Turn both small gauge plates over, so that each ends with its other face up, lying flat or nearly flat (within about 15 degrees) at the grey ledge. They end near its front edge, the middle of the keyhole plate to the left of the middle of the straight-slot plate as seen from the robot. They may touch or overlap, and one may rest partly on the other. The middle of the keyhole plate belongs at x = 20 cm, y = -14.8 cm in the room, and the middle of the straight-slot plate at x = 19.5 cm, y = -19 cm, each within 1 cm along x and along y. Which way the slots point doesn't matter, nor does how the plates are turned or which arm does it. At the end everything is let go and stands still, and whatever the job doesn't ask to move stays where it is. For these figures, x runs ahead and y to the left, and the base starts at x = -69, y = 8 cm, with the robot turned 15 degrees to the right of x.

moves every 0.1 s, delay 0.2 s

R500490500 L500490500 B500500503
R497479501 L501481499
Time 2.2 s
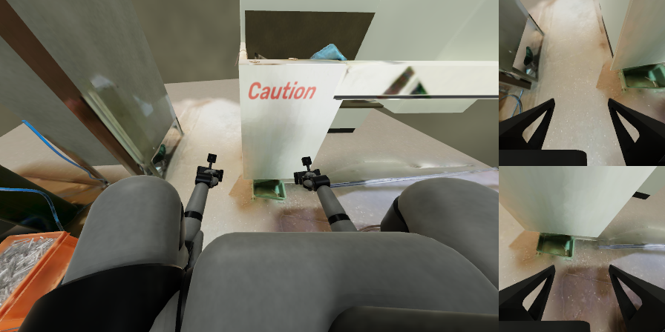C546 R583658384511567573598481503089e576603267 L447655386488566574598521498089e456603268

R496459502 L502461500
R498448500 L499451498
R501440501 L498444499
R502440501e504496506 L498444500
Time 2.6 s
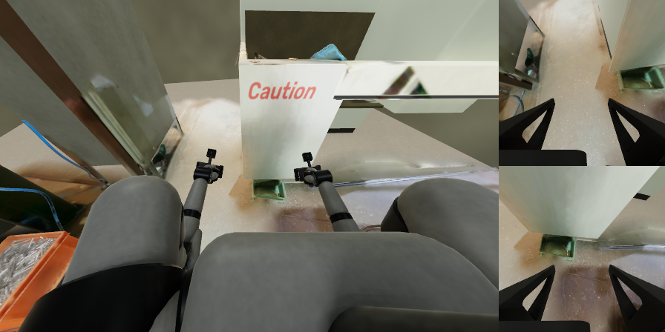C546 R581645384510568573598482504089e577603267 L448642386489567574598520497089e455602268

R501440501e502495510 L499443500e496494510
R499439502 L500443501e496492513
R497439502 L500442501
R498438503 L500441501
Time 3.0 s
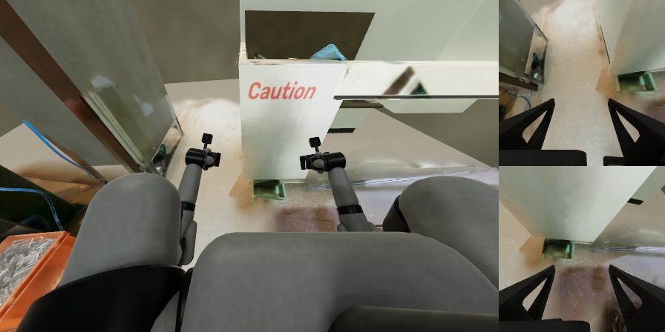C546 R582622383511568572598480504089e580601270 L447619385488567573598521497089e452599272

R497438502 L500440502
R497438502 L500442501
R497437503 L501442501
R497437502 L501441501
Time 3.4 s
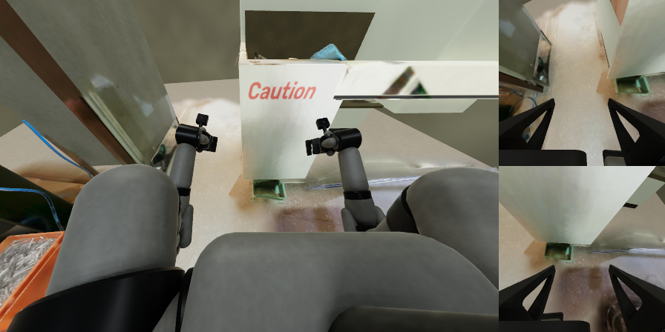C546 R582598383511568572598481503089e583594278 L448596385488567573598520498089e449592279

R501437501 L500440502
R505439502503497498500 L494438500
R502459501501499499500 L494460500
R500479499497502499500 L496483500
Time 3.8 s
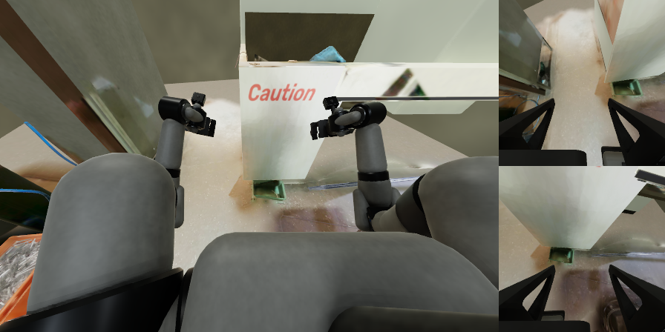C547 R581581383508566575598482505089e587587284 L448579384490566575598519496089e444585284

R498472499499499500500 L497477499
R498475498497501500500 L499479499
R497460500501498500500 L499460500
R496469498498501500500 L499471500
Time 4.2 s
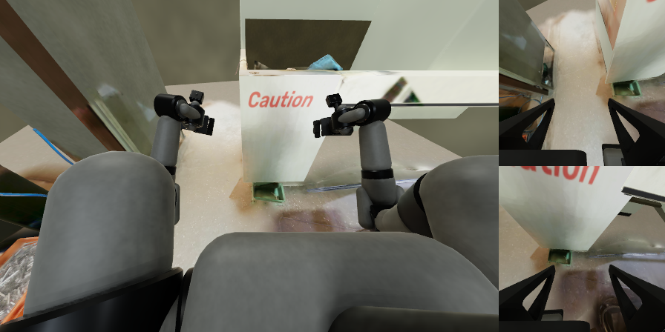C547 R585577386510566575598481504089e591582287 L451575387489566574598520496089e445580288

R497459500501498499500 L499461500
R499469499499500499500 L499471500
R497481498497501500500 L499484499
R499469499499500500500 L499471499
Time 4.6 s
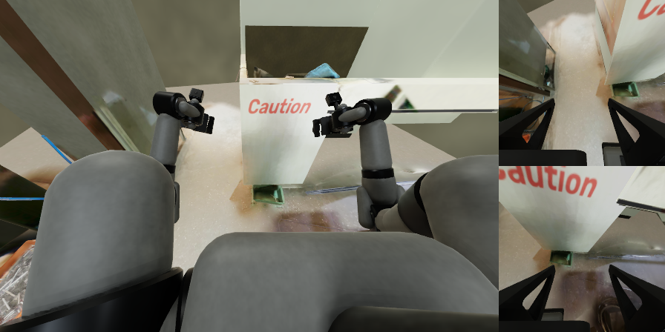C546 R581576384509565575598482504089e587582285 L448575386490566575598520495089e441580287

R498473498498501500500 L499477499
R497460501501498499500 L499459501
R498469499498501499500 L499471500
R498459500501498500500 L500461500
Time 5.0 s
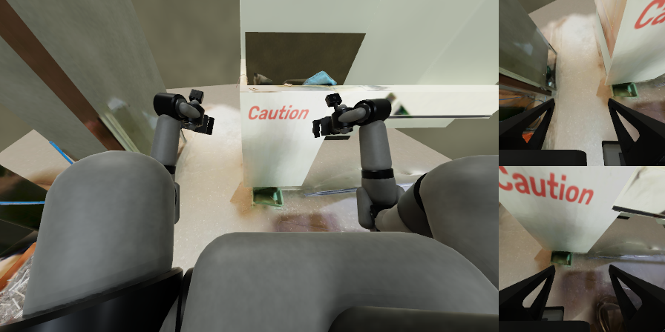C546 R581578383510566575598481503089e586583284 L447577385490566574598520495089e440581286

R498469499499499500500 L499472499
R497481498497501499500 L499484499
R498468498498497499500 L502470498498502500500
R497473497497498500500 L502476498498503500500
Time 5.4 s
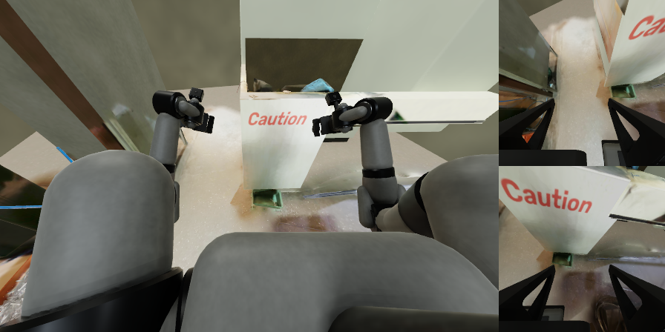C546 R583575387509565575598481505089e590580288 L448574387488566574598520497089e443578287

R497456498497496500500 L504458498499505501500
R495444495495490500500 L509448495497510500500
R493432493494484500500 L516436493496516499500
R497438493495484499500 L513441493496517500500
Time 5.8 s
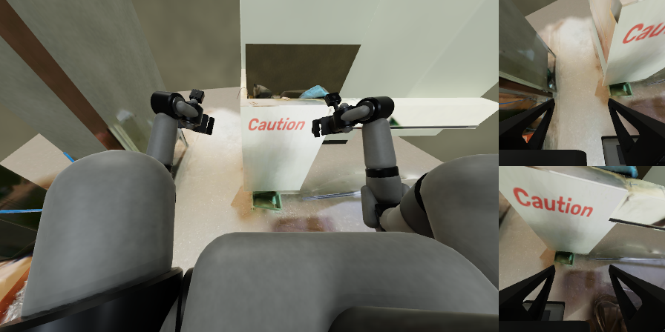C547 R579579386498569572597485517089e595581288 L452578386498568573598517487089e438579288

R496452493495483500500 L514456492494517500500
R494475493495482500500 L515478492494517499500
R494491493495482500500 L515491492495517499500
R498496492495483500500 L514498492495517499500
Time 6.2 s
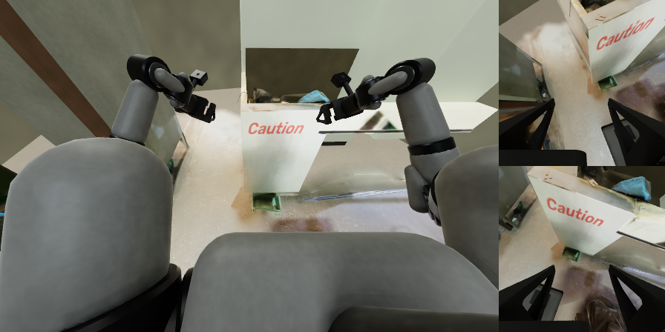C547 R572565382480573566591488540089e605559285 L456564381517573567591514461089e423561287

R500495493495483500500e518444480 L512496492495517500500e479445484
R499492494496483500500e511451484 L511493494496516500500e486448486
R500491494497485500500 L507492495496514500500
R500493497498490500500 L504493498498509500500
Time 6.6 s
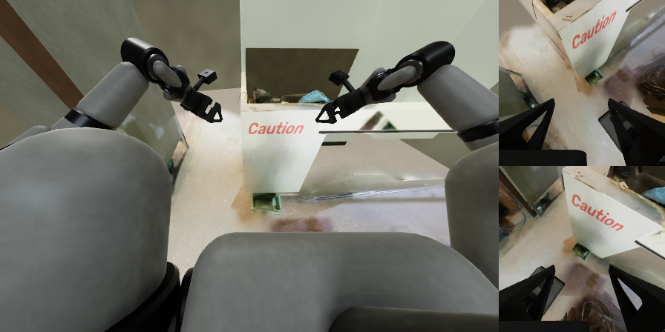C547 R569565378462577552577495564089e613542279 L464564377536577553578506437089e415545282

R498498496497491500500 L505496498499508500500
R497499496497491500500 L506499497498508500500
R499497497498492500500 L505499497498508499500
R499496498499493500500 L503497499499507499500
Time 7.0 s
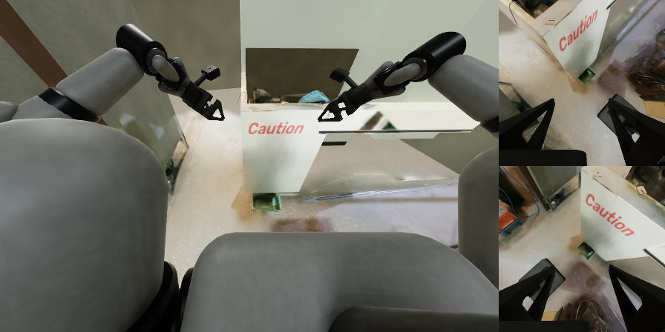C547 R568563377455578543567498574089e614534277 L468562375544578544568503427089e414536281

R499499498499494500500 L502499499499505500500
R499499497499494500500 L503500499499505500500
R499499497498494500500 L504500499498506500500
R500499498498495500500 L502500499499505500500
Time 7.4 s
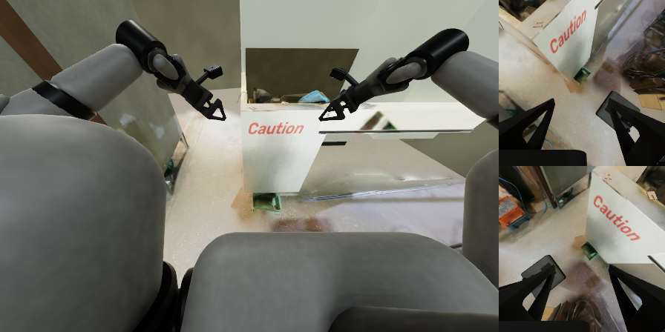C547 R567561376451578539561499579089e614532277 L470561374548578539562501422089e414533280

hold
hold
R499502499 L499502501
R499502499 L499502501
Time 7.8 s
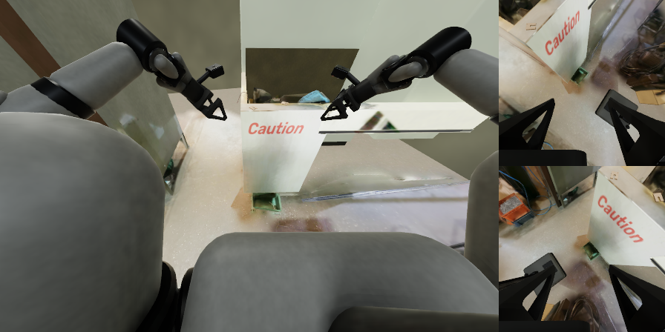C547 R567561376449578535557500582089e614531277 L471561374551578536558499419089e415532280

hold
hold
hold
hold
hold
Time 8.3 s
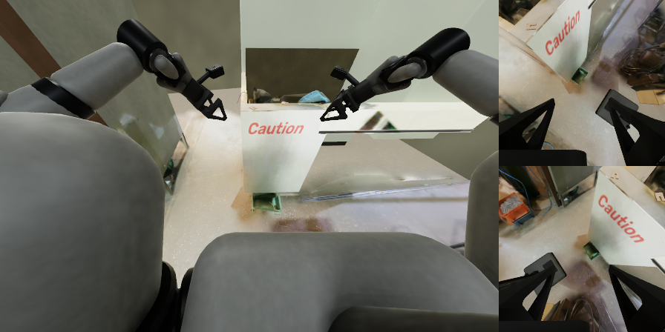C547 R567561376449578535557501582089e614531277 L471561374551578536558500419089e415532281

hold
B505500500
B510500500
B515499500
B518499500
B519499500
B519499500
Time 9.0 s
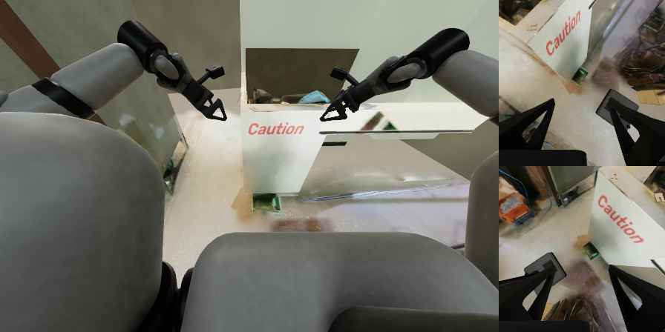C546 R564561377449579535557501582089e610531278 L468561376551578536558500418089e411532283

B519499500
B519499500
B519499500
B519498500
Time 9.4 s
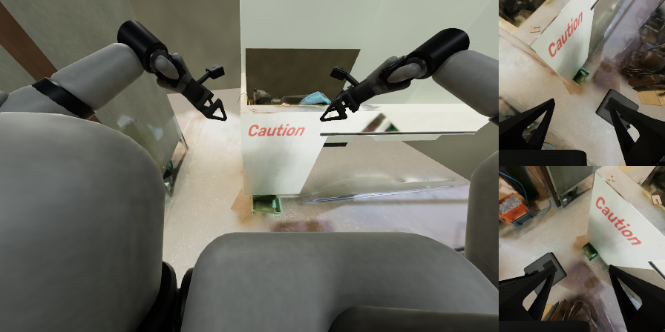C547 R570564375449579535557501582089e617533276 L474563373551578536558500419089e418534279

B519498500
B519498500
B519498500
B519498500
